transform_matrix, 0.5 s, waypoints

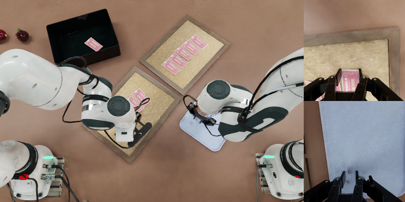R 183 -188 27, 0 0 -100, -65 -76 0, 29. L 141 125 16, 1 -1 -100, -72 69 -1, 45. Camera -91 12 1038, 34 1 -94, 0 -100 -1
right matrix: 0.762 -0.648 0.001 0.183 -0.648 -0.762 0.000 -0.188 0.001 -0.001 -1.000 0.027; gripper: 0.029
left matrix: -0.692 -0.722 0.009 0.141 -0.722 0.692 -0.005 0.125 -0.002 -0.010 -1.000 0.016; gripper: 0.045

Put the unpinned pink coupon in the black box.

right matrix: 0.762 -0.648 0.001 0.186 -0.648 -0.762 0.000 -0.164 0.001 -0.001 -1.000 0.054
left matrix: -0.693 -0.721 0.009 0.144 -0.721 0.693 -0.006 0.127 -0.003 -0.011 -1.000 0.045; gripper: 0.006
